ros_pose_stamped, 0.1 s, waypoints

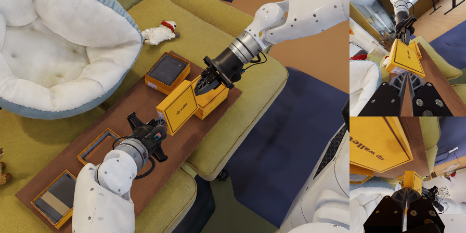R 439 -190 150, 33 80 -51, -86 48 20, 0. L 449 -37 152, 15 -87 -47, -82 16 -54, 0. Camera 114 362 974, 32 -45 -83, -81 -59 0
right_pose: {position: {x: 0.4391, y: -0.1902, z: 0.1505}, orientation: {x: -0.398, y: 0.772, z: 0.322, w: 0.377}}
right_gripper: {position: 0.0000}
left_pose: {position: {x: 0.4490, y: -0.0370, z: 0.1525}, orientation: {x: 0.438, y: -0.737, z: 0.479, w: 0.185}}
left_gripper: {position: 0.0000}

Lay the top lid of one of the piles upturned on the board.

right_pose: {position: {x: 0.4365, y: -0.1611, z: 0.1505}, orientation: {x: -0.512, y: 0.698, z: 0.264, w: 0.425}}
left_pose: {position: {x: 0.4453, y: -0.0150, z: 0.1525}, orientation: {x: 0.328, y: -0.790, z: 0.505, w: 0.116}}
